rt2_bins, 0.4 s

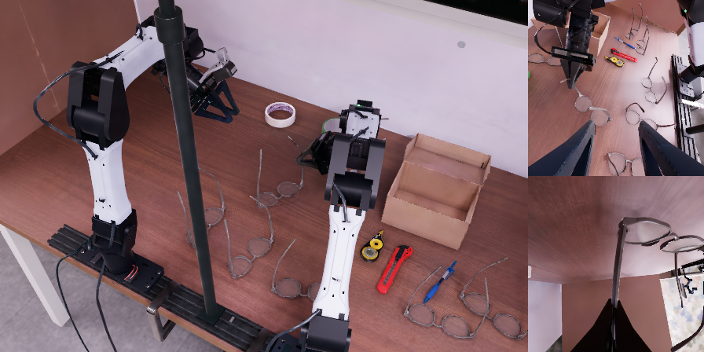R 435 21 99, -15 78 -61, -99 -10 12, 3. L 319 146 282, 8 -84 -54, -94 -25 25, 40. Camera -430 -374 1021, 60 35 -72, 50 -87 0

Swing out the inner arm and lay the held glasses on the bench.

0 127 128 119 127 127 127 255 128 128 127 128 129 128 145
